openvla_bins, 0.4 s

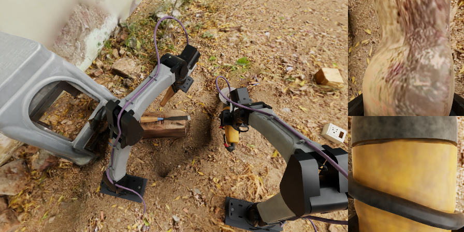R 277 24 706, 9 16 98, 99 6 -10, 60. L 25 -166 698, 2 -6 100, 84 54 2, 65. Camera 781, -8 -42 -90

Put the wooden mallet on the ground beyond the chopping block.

81 184 149 120 129 128 56 122 136 213 121 123 139 68
